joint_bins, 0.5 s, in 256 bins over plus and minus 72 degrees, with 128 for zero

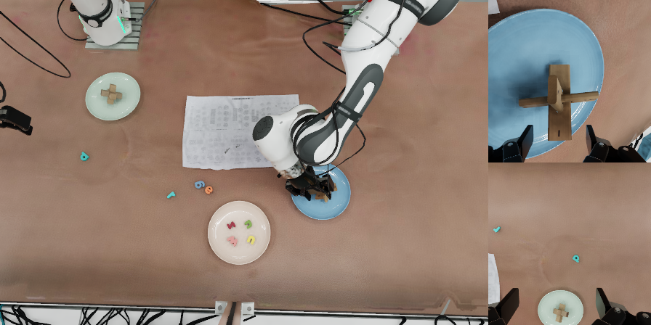R joints 3 9 0 -88 -1 95 5, 598 -494 403, -4 -1 -100, -4 -100 1, 88. L joints -21 50 -16 -82 59 113 120, 662 261 62, 30 56 -77, 1 80 59, 66. Camera 876 25 1043, -31 0 -95, -1 100 0

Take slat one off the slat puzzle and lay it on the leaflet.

128 128 128 128 128 128 128 254 128 128 129 129 127 128 128 191
